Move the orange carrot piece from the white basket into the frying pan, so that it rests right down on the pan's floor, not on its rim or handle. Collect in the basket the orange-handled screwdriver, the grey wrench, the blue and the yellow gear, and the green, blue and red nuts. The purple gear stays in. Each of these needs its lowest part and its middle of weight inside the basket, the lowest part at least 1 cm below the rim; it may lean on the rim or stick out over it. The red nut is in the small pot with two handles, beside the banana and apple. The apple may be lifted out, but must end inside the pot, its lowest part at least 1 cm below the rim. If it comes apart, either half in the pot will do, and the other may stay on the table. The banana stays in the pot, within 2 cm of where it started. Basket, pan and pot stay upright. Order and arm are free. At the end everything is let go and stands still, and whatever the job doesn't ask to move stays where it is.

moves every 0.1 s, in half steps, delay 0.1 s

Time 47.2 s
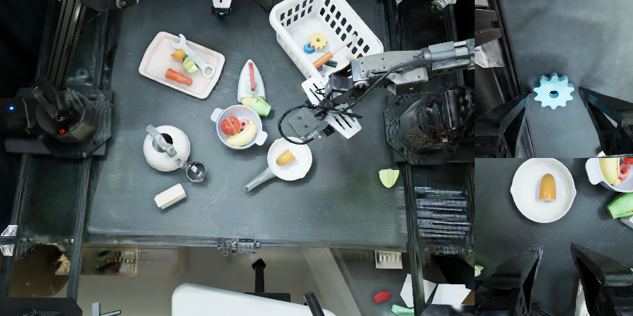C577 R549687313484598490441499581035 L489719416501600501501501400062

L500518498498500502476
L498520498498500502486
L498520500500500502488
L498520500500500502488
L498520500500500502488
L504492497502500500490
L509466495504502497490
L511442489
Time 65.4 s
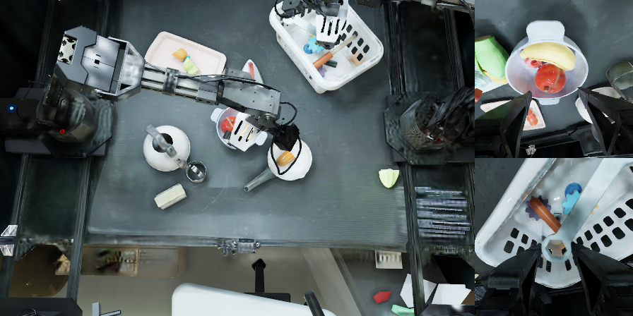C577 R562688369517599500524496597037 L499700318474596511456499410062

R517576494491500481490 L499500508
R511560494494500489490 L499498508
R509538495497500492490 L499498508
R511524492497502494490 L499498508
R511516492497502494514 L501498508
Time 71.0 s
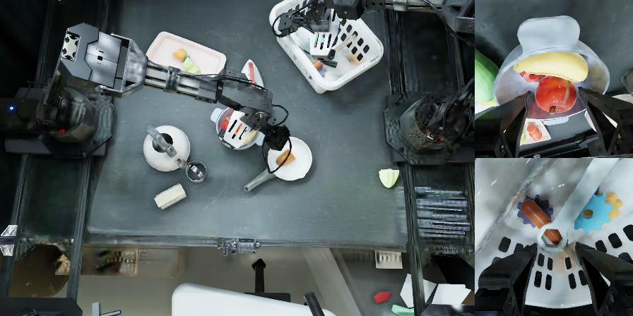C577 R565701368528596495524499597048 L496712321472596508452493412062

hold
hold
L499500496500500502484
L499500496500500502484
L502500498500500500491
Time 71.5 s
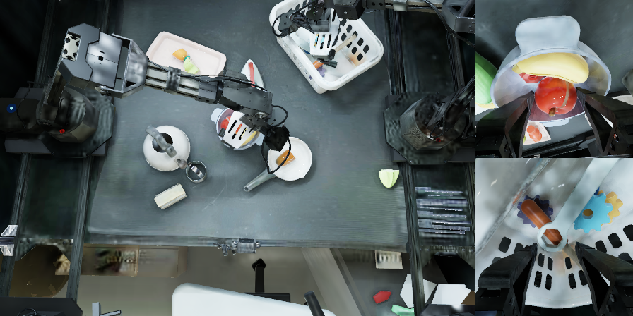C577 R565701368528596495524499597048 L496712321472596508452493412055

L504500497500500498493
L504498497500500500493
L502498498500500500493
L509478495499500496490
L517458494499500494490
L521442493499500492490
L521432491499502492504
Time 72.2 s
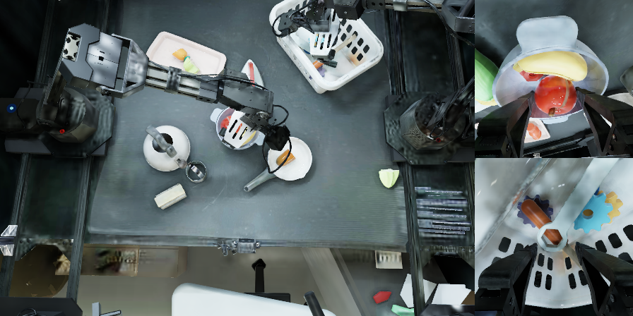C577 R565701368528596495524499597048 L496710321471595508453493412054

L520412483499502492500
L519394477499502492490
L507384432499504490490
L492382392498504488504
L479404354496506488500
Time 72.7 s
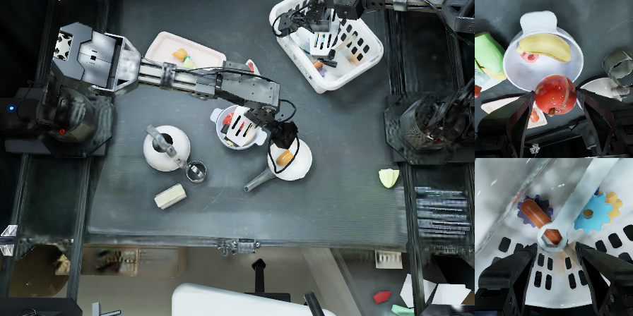C577 R565701368528596495524499597048 L498695316472596508453493412054

L468424335496506488490
L464462337497504490490
L463488343497504492504
L467510373497502494500
L472524397497502496490
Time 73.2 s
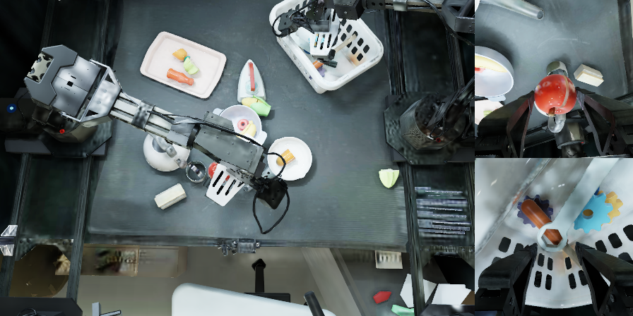C577 R565701368528596495524499597048 L490687283476597507450494414054

L481534434
L487536461500500498504
L494522483
L497508490
L497502494500498500490
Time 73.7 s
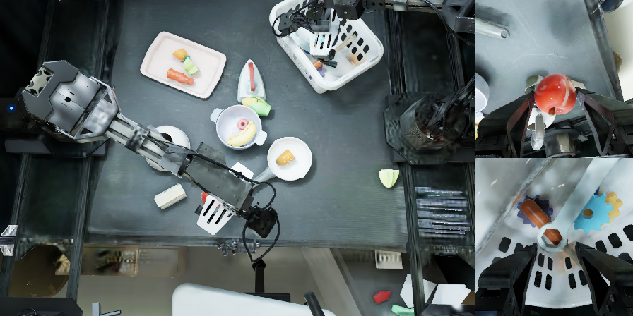C577 R565701368528596495524499597048 L487693272477597506449494414054

L497500494
R490480503503500504500 L499500496500498500504
R479458507503498506500 L499498494
R467428506505500505488 L499498494500500498490
R456408504505500505488 L499498494
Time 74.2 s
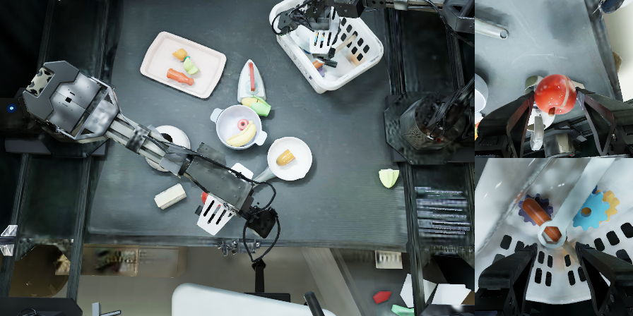C577 R563698369528596495524498597046 L487694272477597506450494414054

R436398476509510507493 L497498494500500498504
R417392454515520510500 L499496496
R397412425526530513500 L499494496500500500490
R389438406532538512500 L499494496
R383464394534544516500 L499494496500500498504
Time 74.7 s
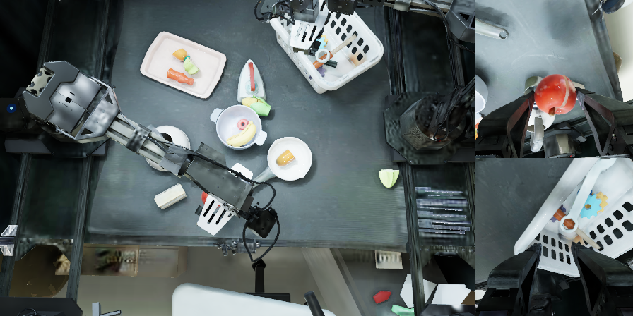C577 R548680359524597502540488591037 L486694272477597506450494414054

R383482390537548519500 L501494494
R385502392537550521500 L499494494500500498490
R383514392535550524500 L499494496
R384530398532544526500 L499494496500500498504
R386542402530540526500 L499494496
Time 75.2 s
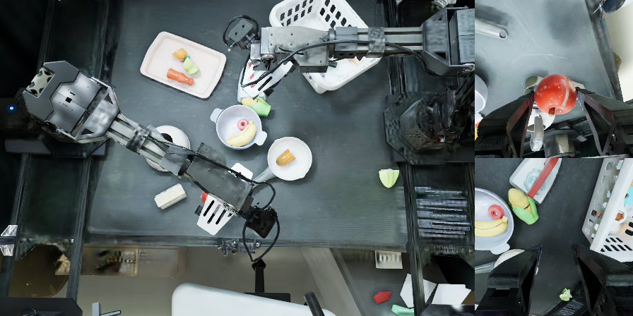C577 R522680334515597521574475562037 L486694272477597506450494414054

R396556417521528521500 L499494496500500498490
R406568428514518514500 L499494496
R439574464507508507500 L499494496500500498504
R465576493504504503500 L499494494
R481556513503502504500 L499494496500500500490
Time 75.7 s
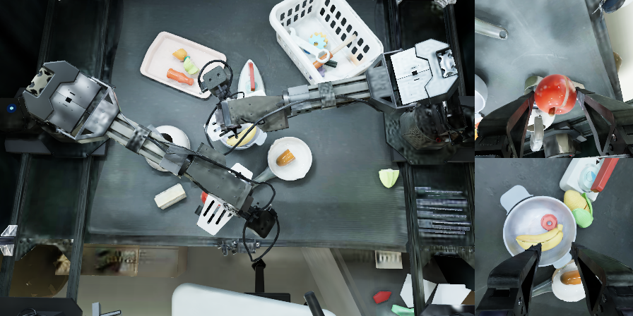C577 R505696318511595530586475546037 L486694272477597506450494414054

R490540517 L501496496
R498518516 L502494498500500498504
R498506516 L504494497
R498498514 L504496497500500498490
R498496514 L501496496
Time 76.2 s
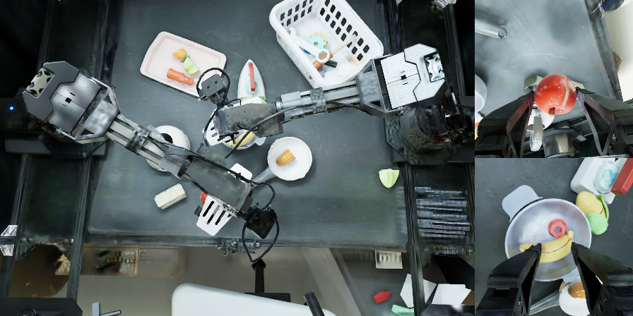C577 R503703318510595531585476546037 L486694272476597507450494414054

R498496514 L501494496500500498504
R498496514 L501496496
R499498510 L504496497500500498490
R499498506 L504496497
R498496502 L504494497500500498504
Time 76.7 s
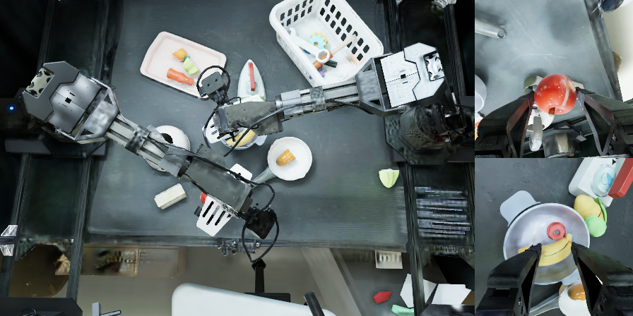C577 R503703319510595531586476545037 L486694271476597507450494414054

R498496502 L504494497
R498496502 L504494497500500498490
R498496502 L504494497
R498496502 L504494497498500498504
R498496502 L504494497
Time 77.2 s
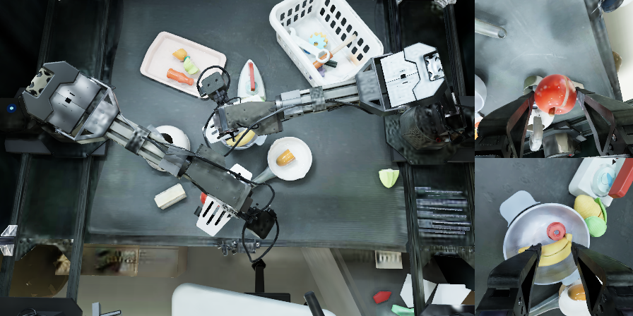C577 R503703319510595531586476545037 L486694271476597507450494414054

R498496502 L504496497500500498490
R498496502 L504496497
R498496502 L504494497498500498504
R498496502 L504496497
L504496497500500498490
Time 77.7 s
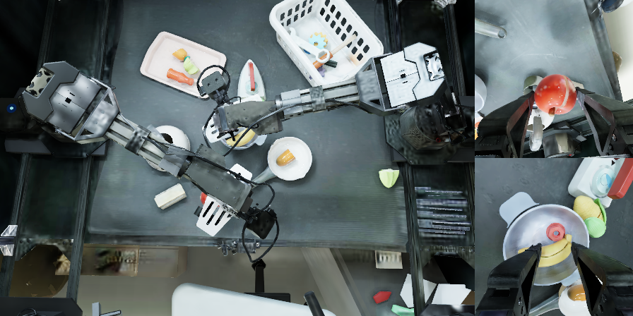C577 R503703319510594531586476545037 L486694271476597507450494414054

R500496498 L504496497
R500496498 L502494498500500498504
L502494498
L504496497498500498490
L504496497
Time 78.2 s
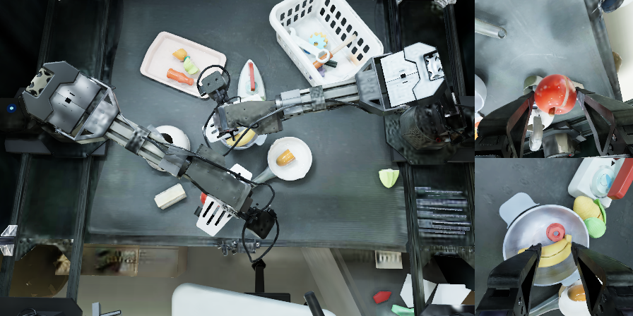C577 R503703320510594531586476545037 L486694271477597507450494414054

L502496498500500498504
R498504500496496497500 L502496500
R496510503491490493500 L502496498
R495516509482480486500 L502496498498500498490
R498526512473472479500 L502496498
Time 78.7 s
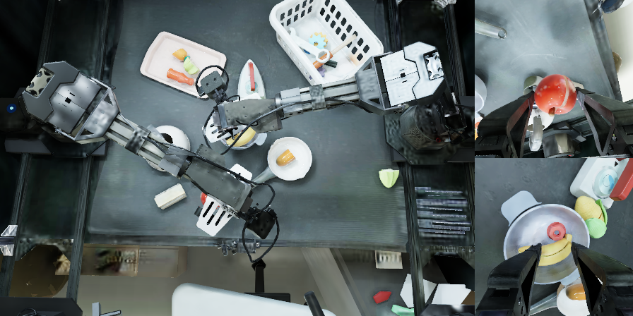C577 R503703319511595528583476550037 L486694271477597507450494414054

R500532514473474479500 L502494498500500500504
R500536512476478483500 L500494500
R503540508484486488500 L502494500500500498490
R509544505491494491500 L504496497
R508540503495496495500 L502496498500500498504
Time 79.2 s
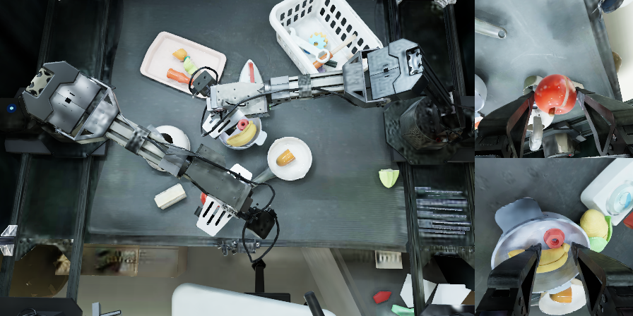C577 R504708322519597516571476566037 L486694271477597507450494414054

R510542503
R508532503
R506524501 L500496498498500500490
R506516501
R506516501 L502496500500502498504
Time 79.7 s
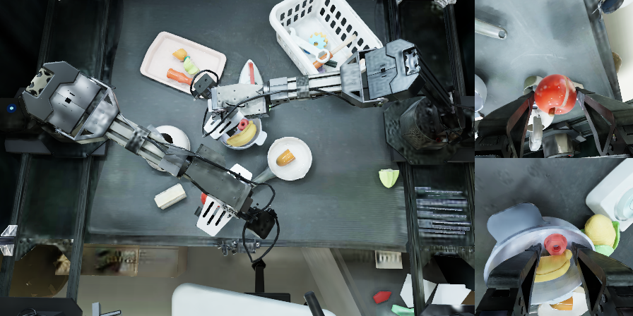C577 R504712323519597515570476567037 L486694271477597506450494414054

R506516501
R504514501
R504514501 L500496500500500500490
R504514501
R504514501 L502496500498500500504
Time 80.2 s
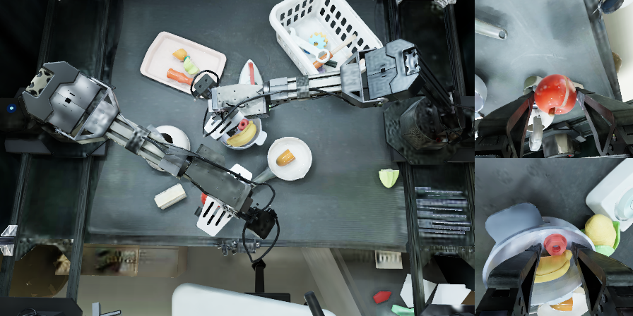C577 R505712323519597515570476567037 L486694271477597507450494414054

R504514501
R504514501
R504512499 L502496500500500498490
R502506500
L502496500500500498504
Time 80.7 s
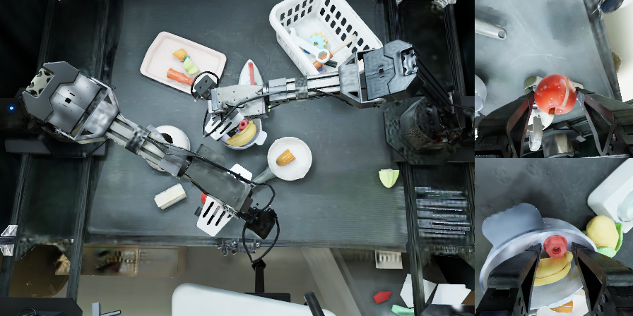C577 R505714323520597514570475567037 L486694271477597506450494414054

hold
hold
L502496500500500500490
hold
L502498500500500500504
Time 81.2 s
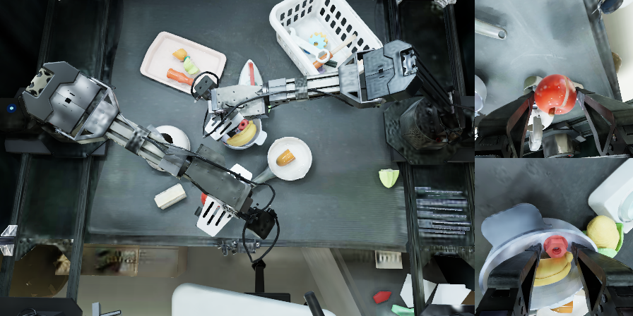C577 R505714323520597514570475567037 L486694271477597506450494414054

hold
L502500500500500498490
R500500502500502500473
R500500502500502500473 L500500500500500500504
R500500500500500500485
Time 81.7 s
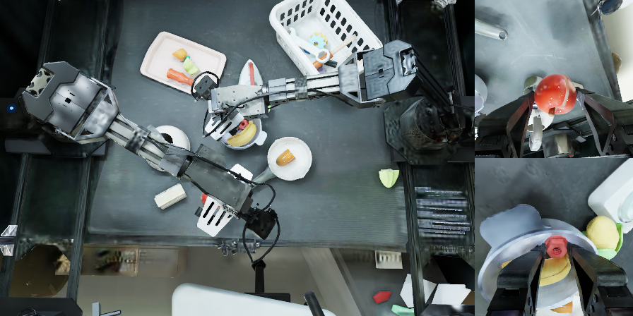C577 R505714323521597514570475567026 L486694271477597506450494414053

R500500498500500500486
R500500498500500500486 L500500500500500500490
hold
R492486499 L500500500500500500504
R484472500500500502490
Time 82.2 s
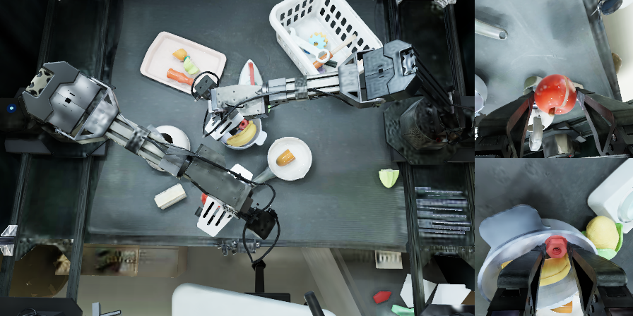C577 R505714323521597514570475567025 L486694271477597506450494414053

R478456499
R476448499 L500500500500500500490
R478430505
R480416513501500506490 L500500500500500500504
R506400546
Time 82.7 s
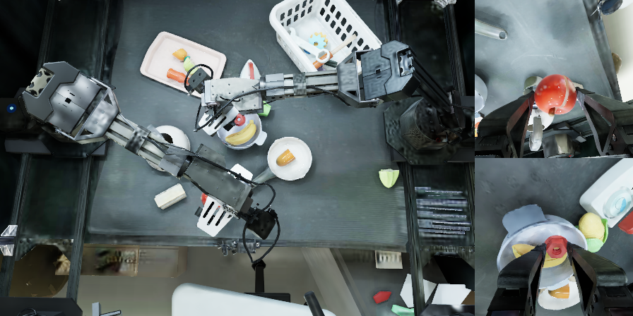C577 R502704323521597514570475567025 L486694271477597506450494414053

R530384577
R552376606503502508490 L511478511498500498490
R570384620505502507490 L525458521
R583406626510500511490 L541450569498498500504
R592422627514500514490 L555454614
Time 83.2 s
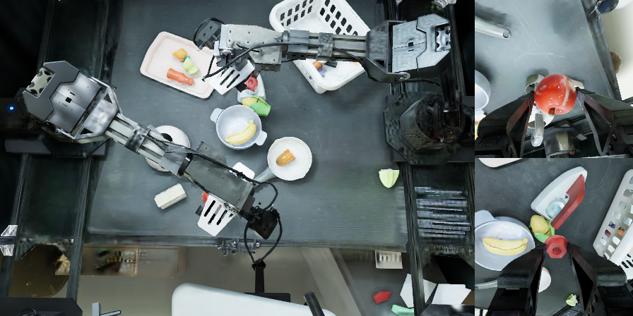C577 R511684343519597516570475567025 L488690272477597506449493414053

R597448626518498518490 L561474653503494504500
R602468628518498518490 L559488668504492503490
R604498627518498516490 L548512661505494505490
R605522625518498516490 L540532652505496505504
R600556618511500511490 L522550620503498506500
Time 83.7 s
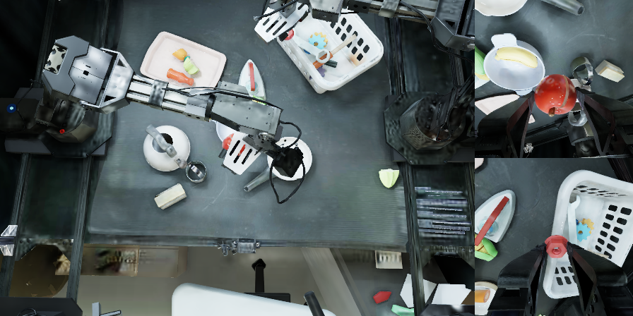C577 R534678372509596527572475565025 L500685304476597507451494413053

R593580609507500507490 L509562598503498506490
R577604593 L495558557
R561614577500498500490 L490546528501500504504
R538610556 L491530509
R522600542 L495516505500502500490
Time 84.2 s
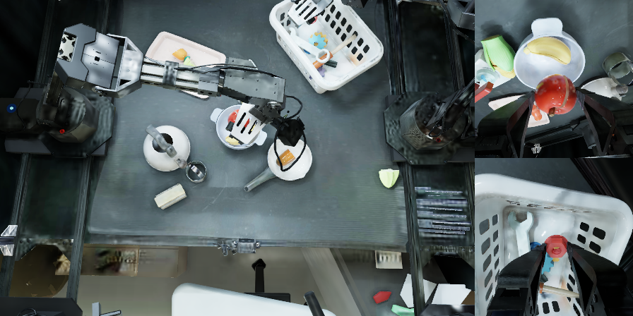C577 R552697394506595531572475564025 L501694319474596508453495412054

R509576525 L497508504
R504558518 L496504503500500502504
R501534508 L496502503
R502518502 L496500503500500502490
R500510498500500500514
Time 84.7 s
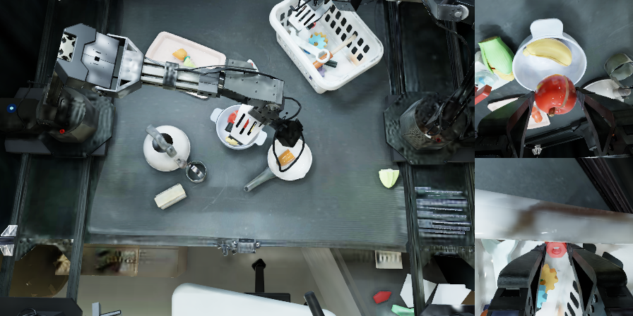C577 R554709399506595530572474565025 L501695319474596508452495412054

R500506498500500500512 L498502502500500500504
R500506498500500500508
R500506498 L498502502500500500490
R500506498 L498502502
R499506496 L496502503500500502504
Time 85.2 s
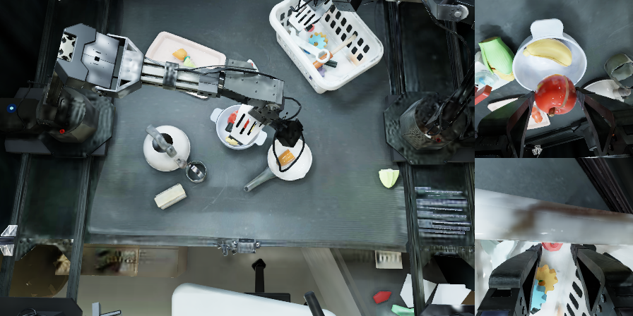C577 R554710399507595531571474565036 L501695319474596508452495412054

R499506496 L496502503
R499506496 L496502503500500502490
R498506498
R498506498 L498502502500500500504
R500506498
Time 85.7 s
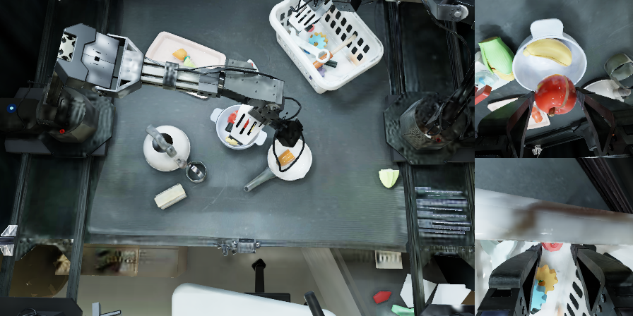C577 R554710399507595531571474565036 L501695319474596508452495412054

R500504498 L496502503500500502490
R500504498 L496502503
R498504498 L496502503500500502504
R498504498
R500504498 L498502502500500500490
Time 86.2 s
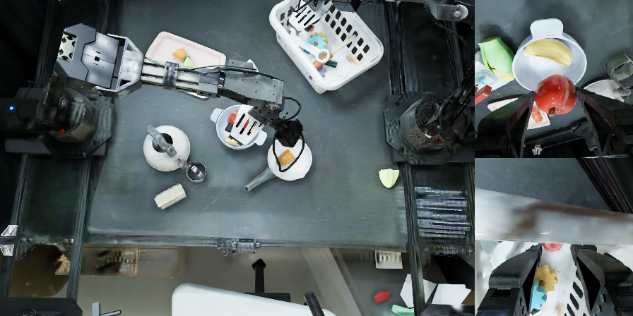C577 R554710399507595531571474565036 L501695319474596508452495412054

R500504498
R498504498 L496502503500500502504
R498504498 L496502503
R500504498 L496502503500500502490
R500504498
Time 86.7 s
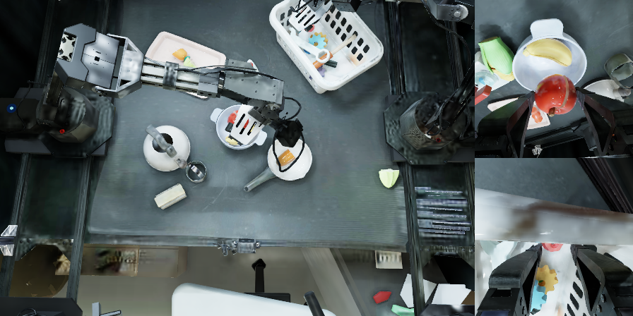C577 R554710399507595531571474565036 L501695319474596508452495412054

R498504498 L498502502500500500504
R498504498
R498504498 L496502503500500502490
R500504498 L496502503
R498504498 L496502503500500502504
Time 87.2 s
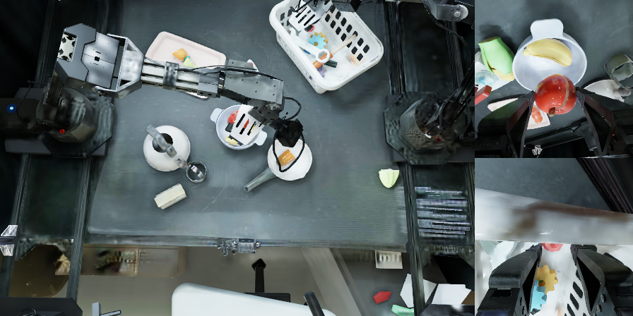C577 R554710399507595531571474565036 L501695319474596508452495412054

R498504498
L498502502500500500490
hold
L496502503500500502504
L496502503
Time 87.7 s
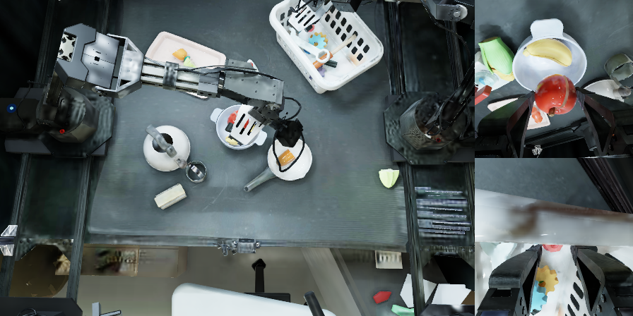C577 R554710399507595530572474565036 L501695319474596508452495412054

L496502503500500502490
hold
R491478493503500504500 L493506505504506499504
R484456488503498506500 L489510506510514499500
R490434471501496504500 L483522512514518498490
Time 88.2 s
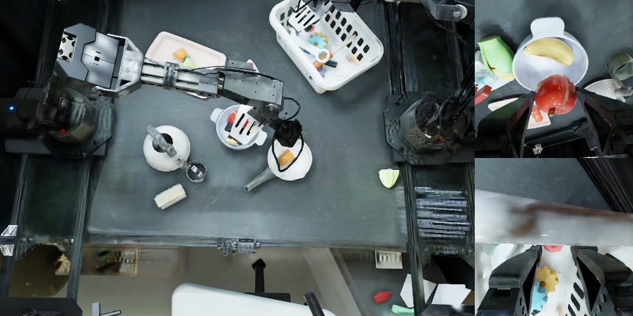C577 R554710399506595531572474564036 L501696320474596510451496413054

R496422454498494502500 L481532511516518498490
R510412424492490499500 L483544510510514501504
R523410398486484498500 L485548510506508503500
R532412379480480501500 L489542511503504504490
R539420370478478501500 L489542510
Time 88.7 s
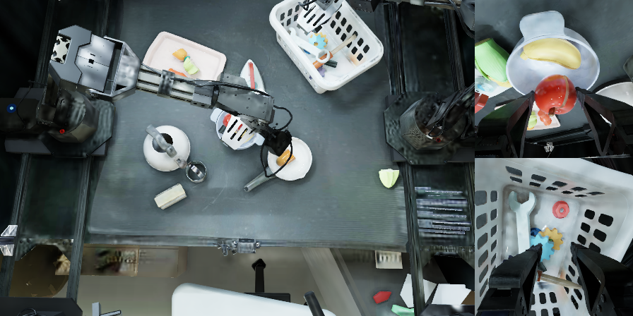C577 R556693385505597525568478570036 L498704322476595520443503418054

R544430363476476499500 L489542510501500504504
R546438359474476499500 L489540510
R544452361476476501500 L491530509503500504490
R543460367478478501500 L491520509
R537474384482484500500 L493516507501498504514
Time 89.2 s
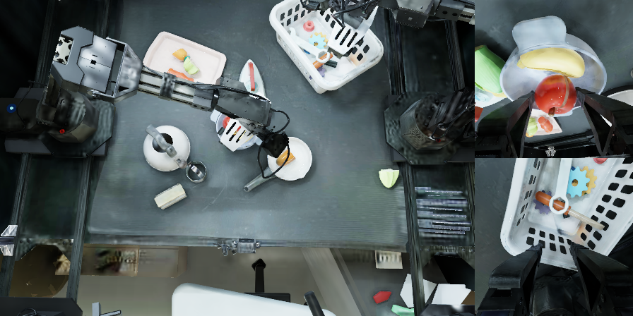C577 R566679357502600509556491583036 L498708322477595520442503419054

R531482399486486500500 L493514507501498504508
R522492424490492499500 L493514507501498504505
R519498443494494499500 L493514507
R510502466 L493514507
R506502483 L491514507
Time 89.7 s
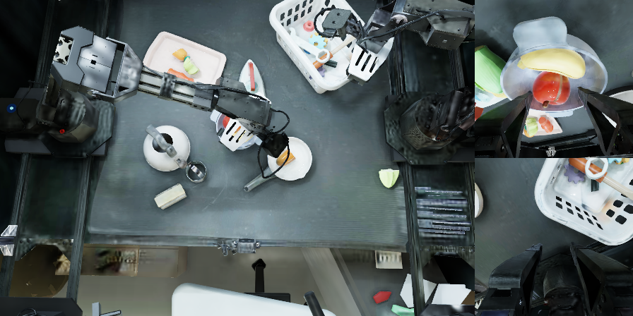C577 R572675339500600502550498587036 L498709322477595520442503419061

R503504494 L491514507
R501504494 L493512505
R499502496 L495510505
R499502496 L495510505
R499502496 L495510505
R499502496 L495510505
R499502496 L495510505
R499502496 L495510505
R499502496 L495510505
R499502496 L495510505
R499502496 L495510505
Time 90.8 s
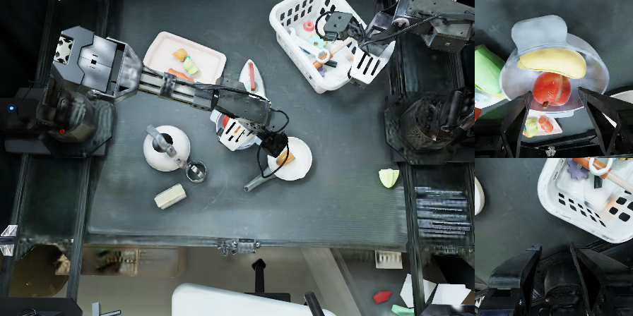C577 R572675338501600501549498587036 L497709323477595520442503418061

L495506505
L496504503
L498504500
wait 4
L503480496
L507460493500502498500
